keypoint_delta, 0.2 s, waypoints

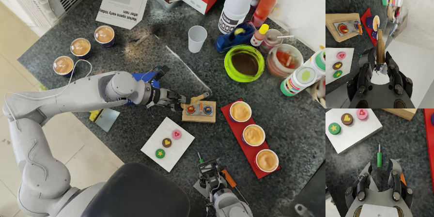R 174 1132 57, -24 71 67, 94 0 34, 44. L 80 958 283, 89 46 -6, 46 -88 7, 26. Camera 1174, 0 97 26, 100 0 0

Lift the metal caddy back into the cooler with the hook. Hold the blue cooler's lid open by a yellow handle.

R508476505500512487508510493 L499500500487524494512478509
